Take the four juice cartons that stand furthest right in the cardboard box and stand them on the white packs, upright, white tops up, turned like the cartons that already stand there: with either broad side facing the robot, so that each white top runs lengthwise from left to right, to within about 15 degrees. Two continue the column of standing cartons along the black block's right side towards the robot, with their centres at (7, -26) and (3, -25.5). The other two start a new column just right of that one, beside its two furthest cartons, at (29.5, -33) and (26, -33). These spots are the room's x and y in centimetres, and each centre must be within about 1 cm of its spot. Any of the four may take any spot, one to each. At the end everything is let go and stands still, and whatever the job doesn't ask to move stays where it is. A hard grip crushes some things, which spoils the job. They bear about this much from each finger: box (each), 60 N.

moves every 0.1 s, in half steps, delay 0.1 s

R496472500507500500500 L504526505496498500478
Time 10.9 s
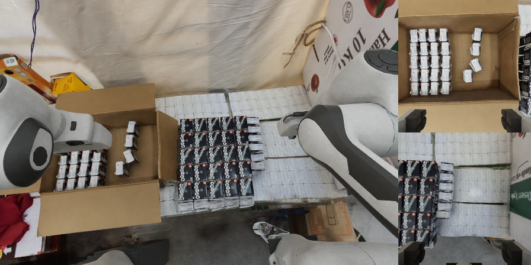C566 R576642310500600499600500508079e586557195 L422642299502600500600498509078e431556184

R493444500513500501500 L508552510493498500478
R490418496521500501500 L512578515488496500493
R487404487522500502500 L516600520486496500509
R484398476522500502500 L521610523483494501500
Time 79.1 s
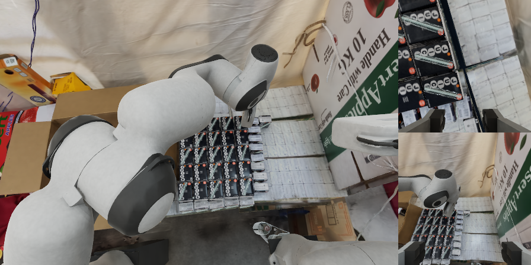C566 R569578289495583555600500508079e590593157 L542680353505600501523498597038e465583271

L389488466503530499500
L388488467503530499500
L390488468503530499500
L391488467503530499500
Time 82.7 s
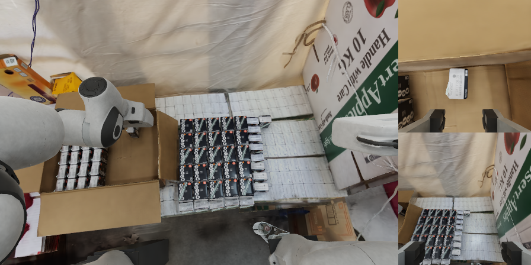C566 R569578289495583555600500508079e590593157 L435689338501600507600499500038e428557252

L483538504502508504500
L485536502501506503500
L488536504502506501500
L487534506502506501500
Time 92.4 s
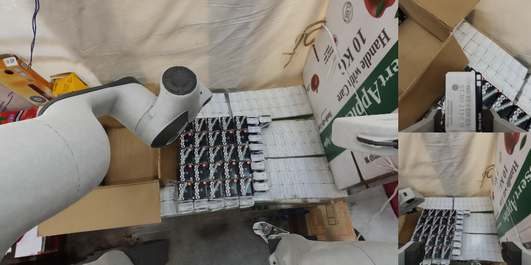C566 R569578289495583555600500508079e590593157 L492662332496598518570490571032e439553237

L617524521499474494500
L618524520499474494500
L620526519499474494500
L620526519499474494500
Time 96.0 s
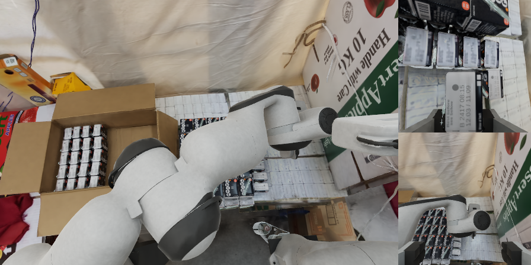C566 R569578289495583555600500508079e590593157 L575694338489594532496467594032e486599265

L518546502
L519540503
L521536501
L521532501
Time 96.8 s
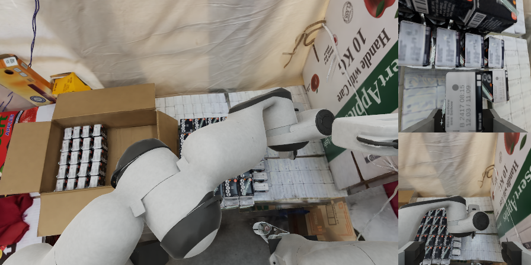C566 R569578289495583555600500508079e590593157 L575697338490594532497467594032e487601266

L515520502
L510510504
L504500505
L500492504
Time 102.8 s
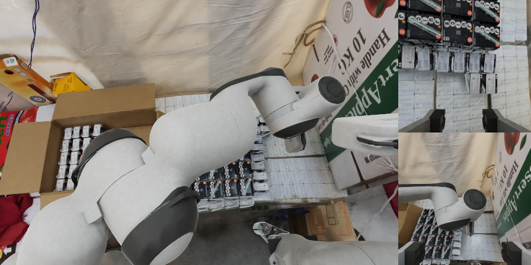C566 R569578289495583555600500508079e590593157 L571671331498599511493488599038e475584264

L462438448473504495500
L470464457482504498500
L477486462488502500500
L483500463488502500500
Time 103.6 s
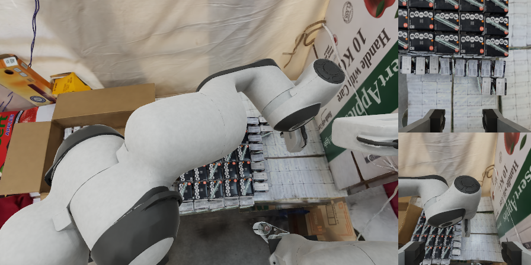C566 R569578289495583555600500508079e590593157 L567665326500600500494500600038e471578263

L489492491
L495494497
hold
L502504501
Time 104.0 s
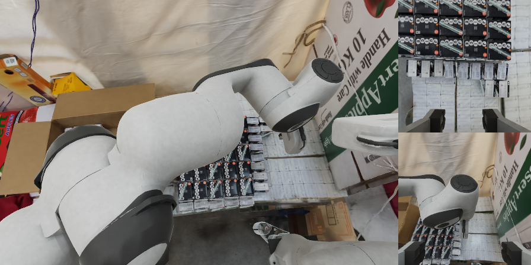C566 R569578289495583555600500508079e590593157 L565663325500600500494500600038e469576262

L503506502
L505504503
L505504503
L505504503
L505504503
L505504503
L505504503
L505504503
L505504503
L505504503
L505502503
L505500503
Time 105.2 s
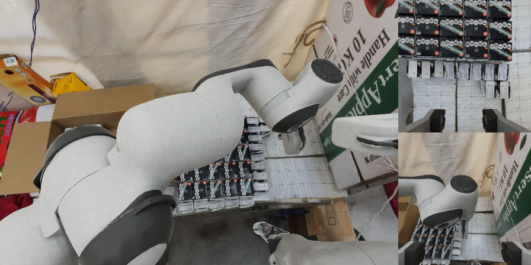C566 R569578289495583555600500508079e590593157 L565664324500600499494501600038e469576262

L505500503
L505498503
L503500502
hold
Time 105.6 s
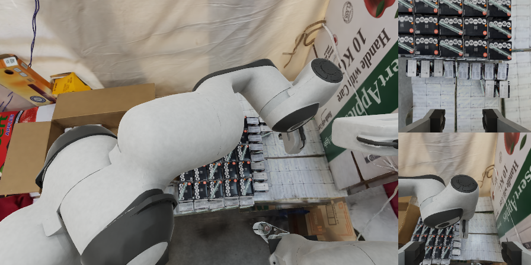C566 R569578289495583555600500508079e590593157 L566664325500600499494501600038e470577262

hold
hold
hold
hold
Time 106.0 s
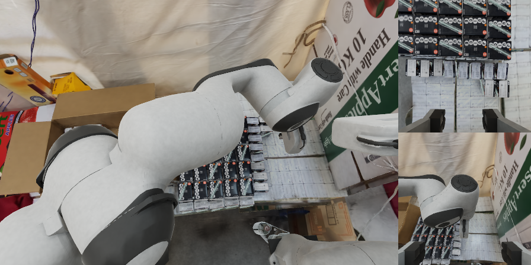C566 R569578289495583555600500508079e590593157 L566664325500600499494501600038e470577262

done
